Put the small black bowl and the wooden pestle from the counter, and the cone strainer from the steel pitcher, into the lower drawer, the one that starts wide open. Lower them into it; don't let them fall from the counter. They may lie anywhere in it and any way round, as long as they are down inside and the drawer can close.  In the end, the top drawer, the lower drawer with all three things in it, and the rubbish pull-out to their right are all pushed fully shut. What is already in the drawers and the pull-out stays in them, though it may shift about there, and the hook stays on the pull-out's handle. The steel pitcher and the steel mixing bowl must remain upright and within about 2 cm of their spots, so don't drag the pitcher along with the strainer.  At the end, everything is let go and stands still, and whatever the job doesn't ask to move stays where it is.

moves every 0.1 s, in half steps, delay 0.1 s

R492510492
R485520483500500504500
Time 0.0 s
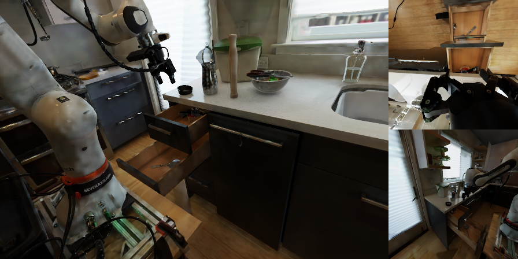C529 R461561467519598503427513567085e399457364

R471538469502500506500
R457550459504498508500
R453550454504498508500
R450552446506496508500
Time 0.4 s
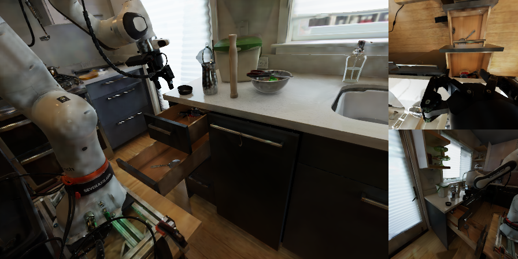C529 R457569463515599501427511568085e398457363

R450550444506496508500
R450554440506494510500
R463536455506496506500
R463538457508496506500
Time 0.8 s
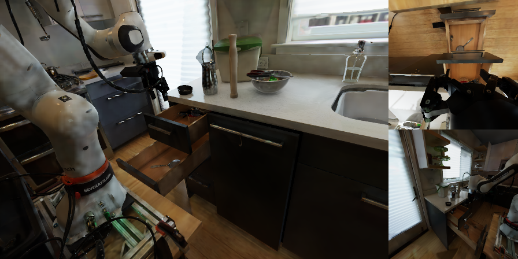C529 R450578455511599501427507567085e397458359

R461542457508496508500
R456550453508494508500
R458562453508494508500
R459570455508496508500
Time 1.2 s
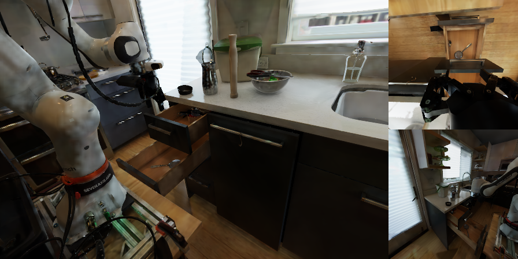C529 R445584450507600502426504567085e396458357

R467564463508496506500
R477570473508496504500
R483578483508496504500
R488572492506496504500
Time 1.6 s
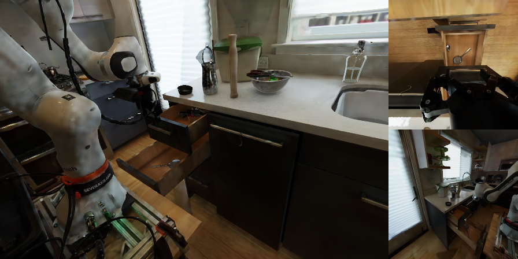C529 R440594444504600505425500567085e397458357

R496582500506498502500
R504588508506498502500
R506584512506498502500
R513582518506498500500
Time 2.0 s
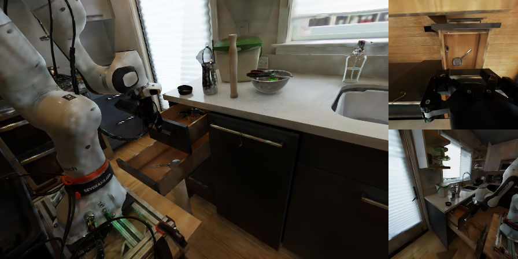C529 R439607443504600508425498566085e404457368

R523578525506498498500
R535556537506498496500
R540538553508500498500
R550520572510500496500
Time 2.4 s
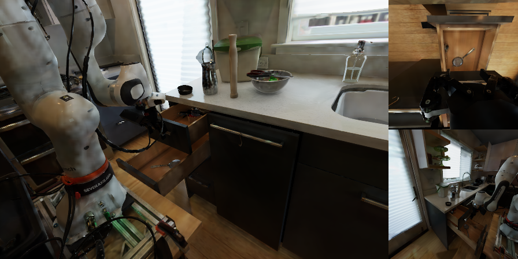C529 R442616445505599511424497565085e413459380

R559508584512500494500
R567506588514502492500
R577502595518502491500
R567500584516502493500
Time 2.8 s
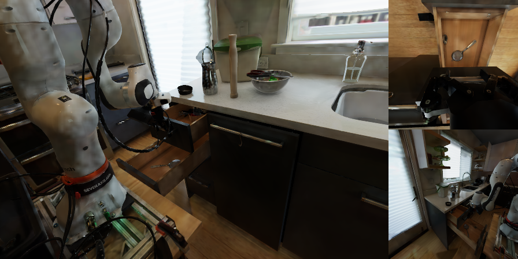C529 R449617454508598516424496564085e420461387

R567500586516502493500
R565502586516502493500
R554502574514502492500
R557502578514502492500
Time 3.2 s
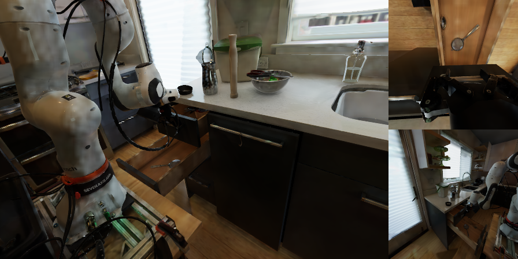C529 R457617463512597522424494565085e425464392

R563502584514502490500
R556500574514500492500
R561500580514500490500
R565500584516500491500
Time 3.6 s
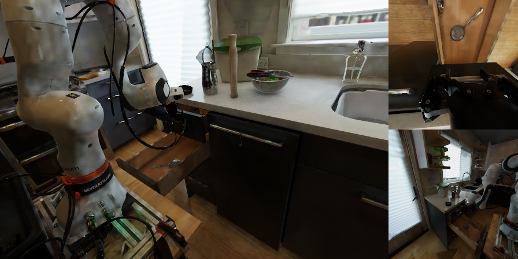C529 R464617471515595527424493565085e427467398

R554500570512500492500
R556500572512500492500
R552500568510500492500
R544500557510500494500
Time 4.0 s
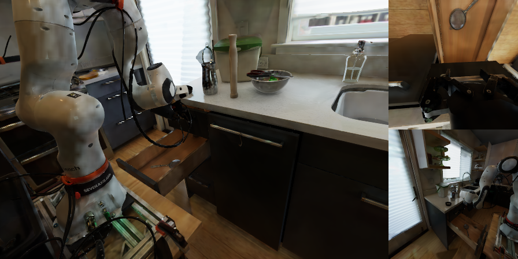C529 R472617480518593532424493564085e429471404

R542498553508500494500
R538498549508500496500
R537498543506500496500
R533498539506500496500
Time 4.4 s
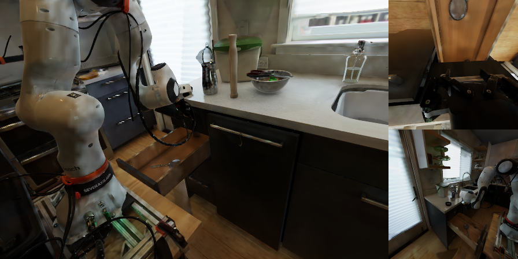C529 R476617485520592534424493564085e431473407

R529496535
R525496533
R525496533
R525496533
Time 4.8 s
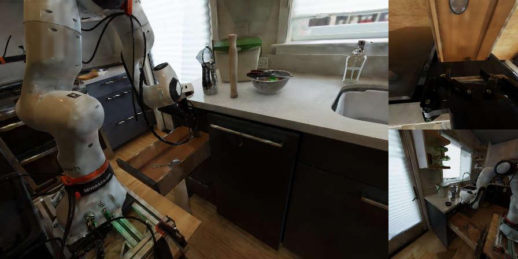C529 R478617488521591535424493564085e432474408

R523496531
R519496527
R517494523
R517492523
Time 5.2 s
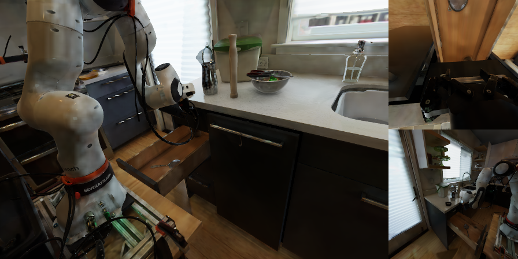C529 R479618489520591536424492564085e433475409

R517490521
R517490521
R517488521
R517488521
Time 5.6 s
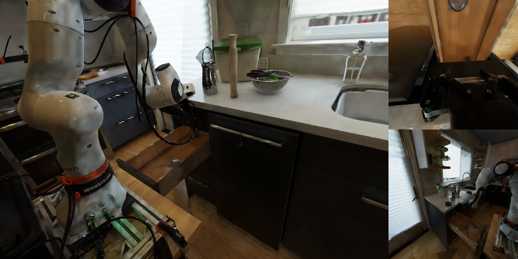C529 R479618489520591536424492564085e434475409

R517488521
R516488505
R512488488500500498500
R505488458496502500500
R500488430494502500500
R491488404492500500500
R484486387490498500500
R480484381490498502500
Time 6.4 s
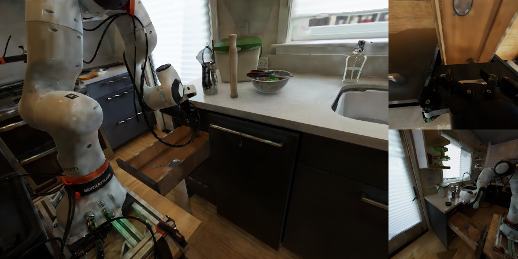C529 R480619480520592532425494566085e434473406

R480482383490498502500
R498482388492496500500
R520482391492496498500
R533484397492496496500
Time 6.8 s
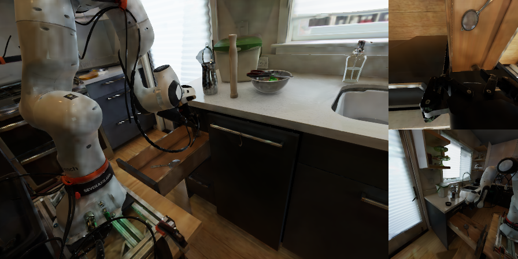C529 R480619468520594528425496566085e433470400

R547486406492498496500
R555486414492498494500
R561488420492496494500
R544490437494496496500
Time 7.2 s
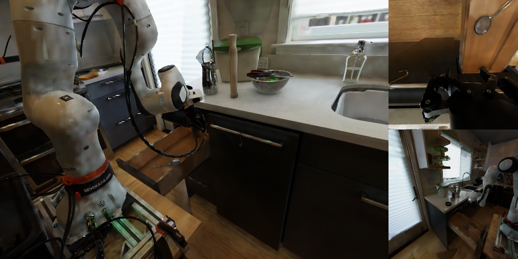C529 R490618454523594525426500567085e436468395

R546490437494496496500
R548490438494496496500
R556490436492496496500
R548490448492496496500
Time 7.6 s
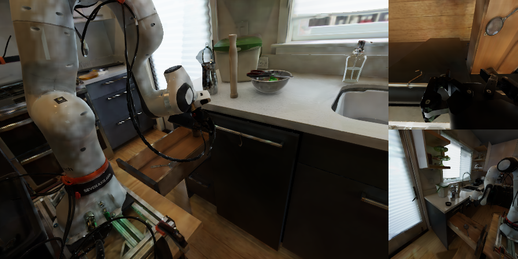C529 R498618446524594523426502568085e439468392

R556490454492496496500
R563492458492496494500
R551494470494496494500
R550498492496496494500
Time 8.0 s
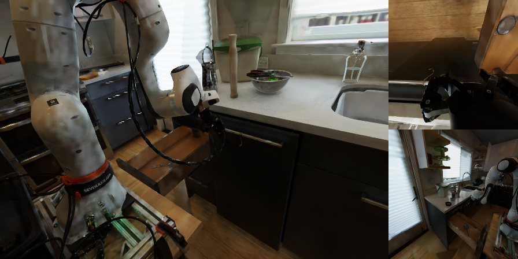C529 R507617440527594521427505568085e442468388

R548504514498496494500
R549506532502496492500
R551508544502496490500
R548508550504496492500
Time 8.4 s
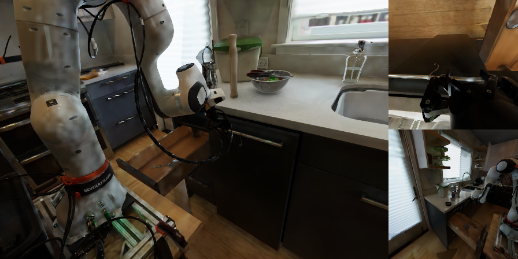C529 R514616441530593522427508568085e444470389

R546506554506498492500
R544498551508498492500
R544492553508498492500
R542490553508498492500
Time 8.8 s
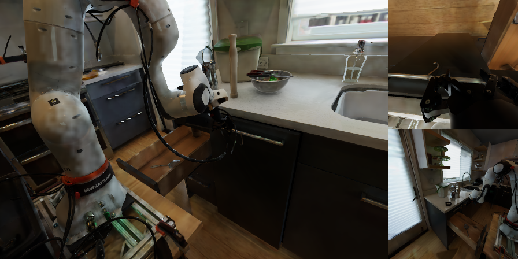C529 R517618444531593522426509567085e447473392

R540488551508500494500
R535488545508500494500
R531488541506500496500
R527488537506500496500
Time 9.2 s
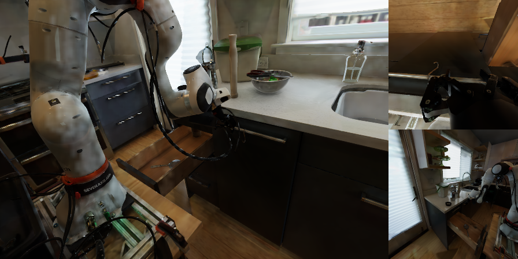C529 R521618448532592523426509566085e448474394

R527490535506500496500
R527490533
R525490531
R521490527
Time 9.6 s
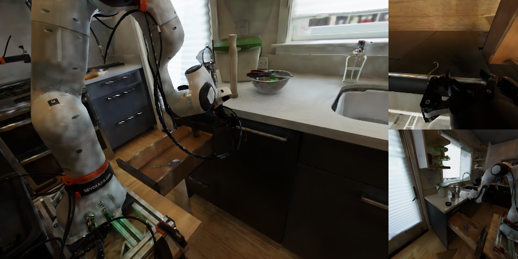C529 R523618450533591524426509566085e449475394

R517490523
R513490520
R513490518
R513490518
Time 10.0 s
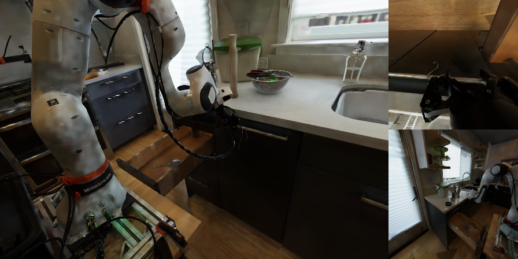C529 R523618451533591525426509566085e450476395

R513490518
R513490518
R513490518
R504482510504502496500
R492474500506504496500
R467448481516508495500
R441424462526510495500
R433390462530512493500
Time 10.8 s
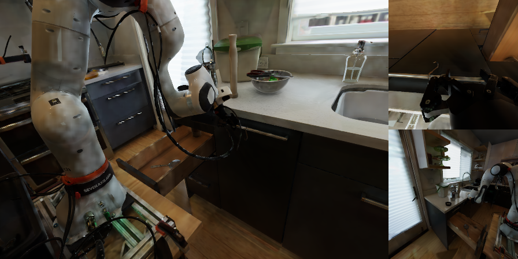C529 R522615451535589529427506568085e447474393

R429368466532512493500
R438348486528510489500
R448338504526508487500
R459336519525506485500
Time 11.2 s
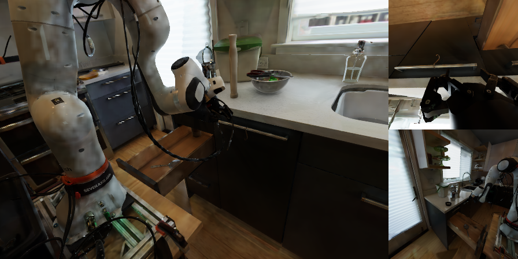C529 R518596450542581540431500573085e437466386

R467338527523502483500
R479346529521502481500
R487354532521502481500
R495362540519502481500
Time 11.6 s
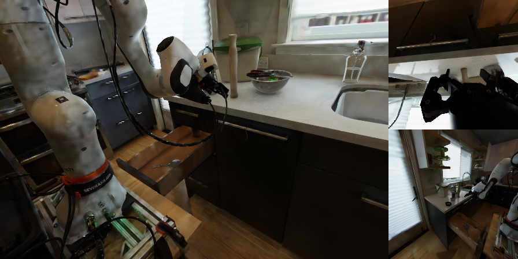C529 R519571458552570550433497574085e425460377

R503368544517500481500
R512370550513498476500
R522368555511496472500
R519410535507498478500
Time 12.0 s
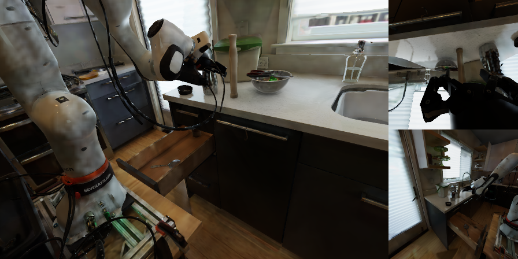C529 R521550468559558556433497574085e418458373

R512452514502498486500
R506486496498500494500
R504500488
R502502488
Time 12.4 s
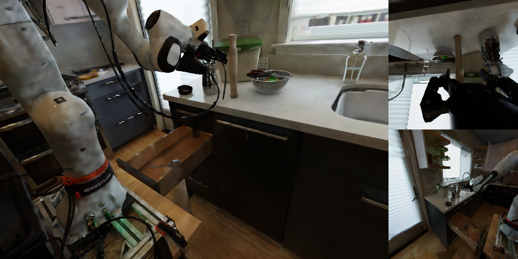C529 R522543471561555557433498574085e416458373

R500504490
R498504492
R496504494
R496504496
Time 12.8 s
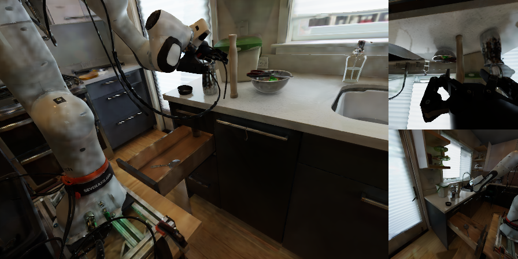C529 R523543470562555557433500574085e416458373

R496504496
R496502496
R496502496
R498500496
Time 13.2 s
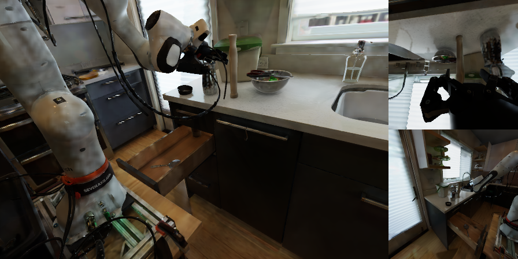C529 R522544470562555556432500574085e416458373

hold
hold
hold
hold
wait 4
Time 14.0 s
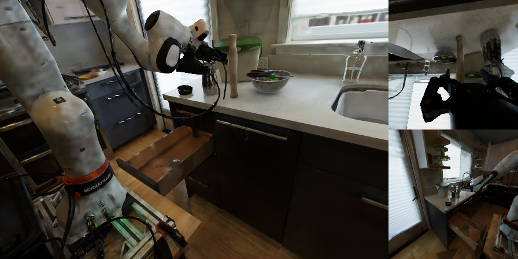C529 R522544469562555557433500574085e417458373

hold
R506506506
R512510512
R529524527
R545538544
R564550560
R576554571
R566544562
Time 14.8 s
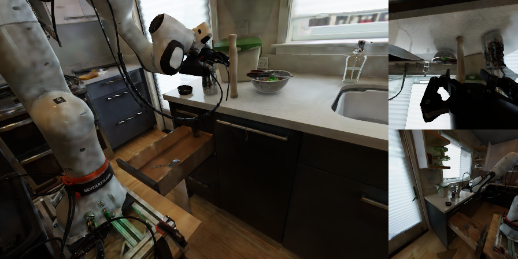C529 R526549473561556556432501573085e421459378

R562542560
R556536556
R546526548
R543524543
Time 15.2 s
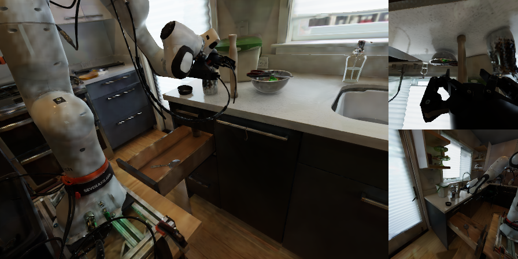C529 R532554479561556556432501574085e428462385

R541522541
R537522539
R531518533
R529516531
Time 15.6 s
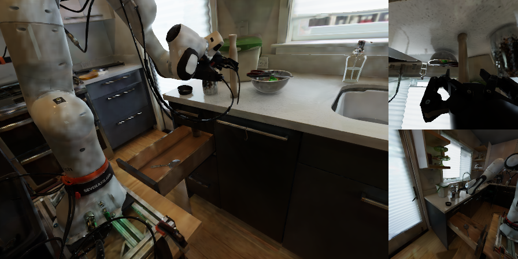C529 R535556481562556556432501574085e432464388

R527514529
R527514531
R525516531
R523516529
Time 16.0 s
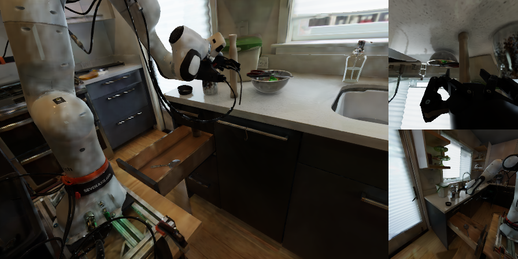C529 R538558483562556556432501574085e434466390

R521514529
R519512527
R517508525
R515508523
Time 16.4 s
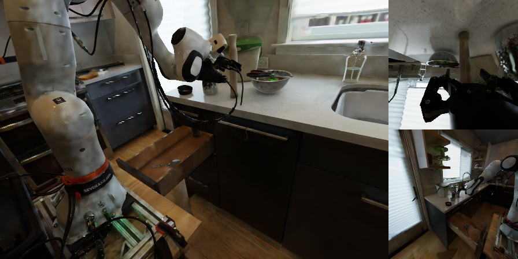C529 R539559484562556556432501574085e435467391

R513506520504500500460
R511506518504500500460
R511506518504500500460
R511506518504500500460
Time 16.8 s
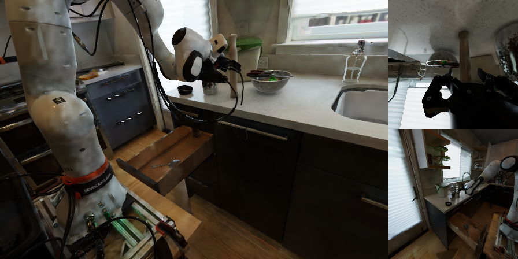C529 R539559484562556556432501574069e436467392

R509506516504500500460
R508506510502500500460
R506504506502500500460
R502500502500500500461
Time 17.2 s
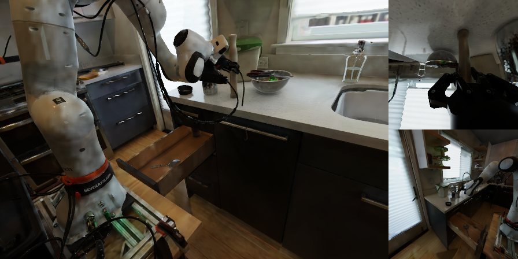C529 R540560486562555557432500574038e437468393

R498500500500500500463
R496500500500500500463
R496500498500500500463
hold
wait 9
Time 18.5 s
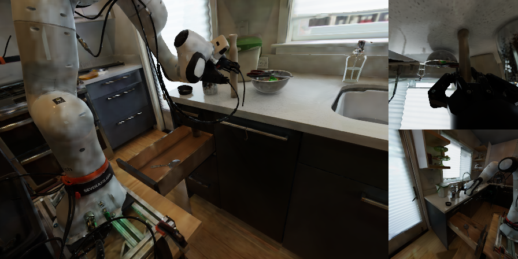C529 R541560487562554557432500574037e438469394

R494490496498500502490
R492482494
R483460483492500508490
R471438475488500514490
R451430456481500521490
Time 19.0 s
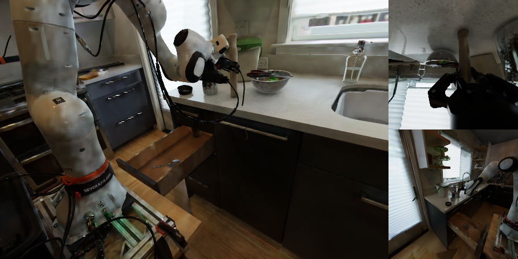C529 R540559486561555556432500574037e436467392

R434430440475500527490
R432446436475500527490
R420460431475500527490
R412474431473498527490
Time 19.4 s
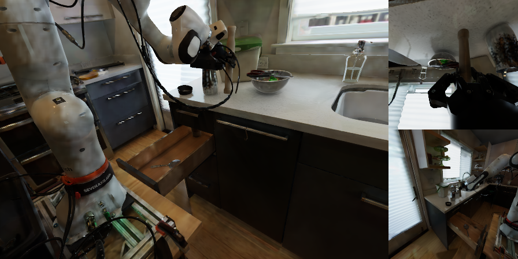C529 R534551481554567550433499574037e426461382

R414484437475498525490
R408490447475496525490
R404496453475494523490
R397500457475492523490
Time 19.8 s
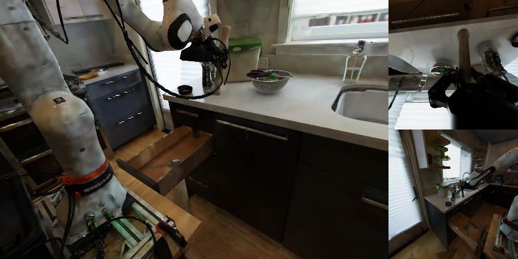C529 R521550473543581541431500572037e416458373

R395504461475492523490
R395506463475490521490
R395508465475490521490
R419504471481492515490
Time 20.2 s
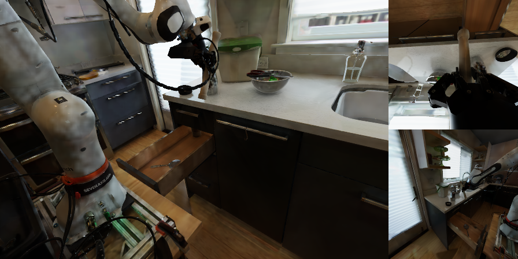C529 R506552469531589533428500569037e410457367

R421508471481492515490
R419514469481492515490
R409522469479492519490
R431512476484494513490
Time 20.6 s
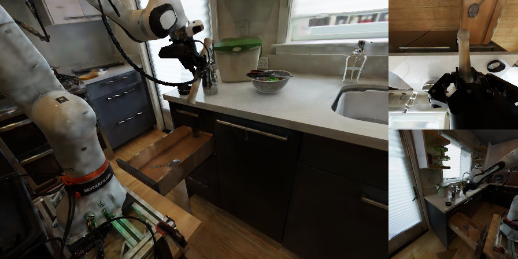C529 R496556466524593526425501566037e407457365

R431518476483496515490
R429526474483496515490
R421534471481496519490
R421544471481498519490
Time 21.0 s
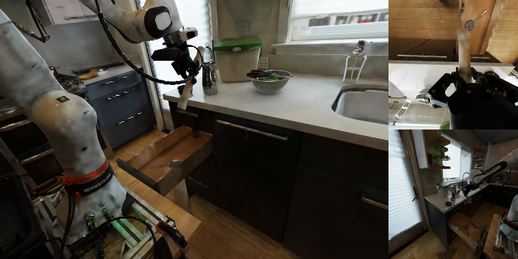C529 R485562462516597518422501563037e406457364

R421550471479498519490
R425556471479500519490
R447540480485500516490
R452546484485502516490
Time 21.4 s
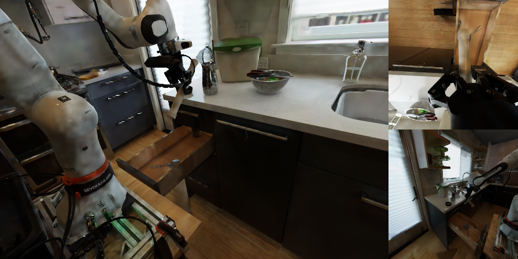C529 R475571458508599508421501561037e406457365

R453554482485502516490
R447566480483502517490
R454552486485502516490
R454556486485504516490
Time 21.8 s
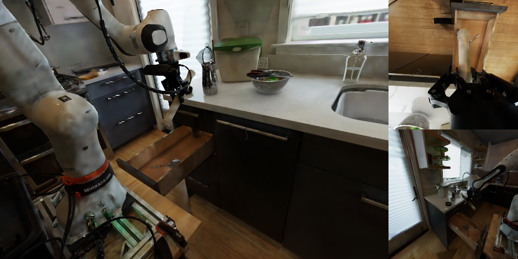C529 R470579455503600503420501561037e408457367

R452558486483504515490
R449568482481504517490
R456554487485502516490
R456558489485502516490
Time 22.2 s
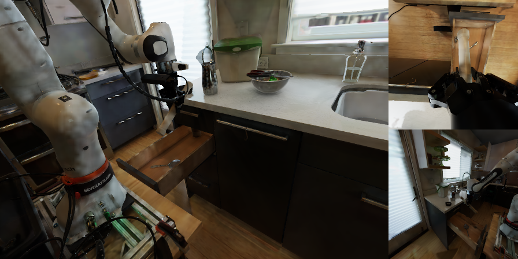C529 R463590452496600494420500561037e412457373

R458562489483504515490
R454570486483504515490
R462556493486504514490
R466562495486504514490
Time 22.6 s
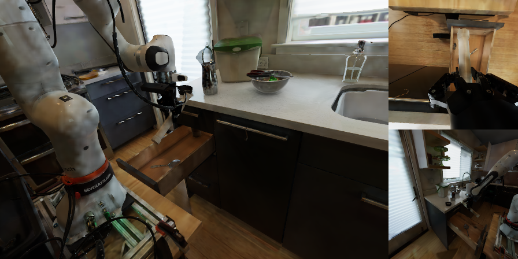C529 R458599449491599488420500560037e415459379

R470568499488504512490
R470578501486506514490
R478562509490506510490
R482568511490506510490
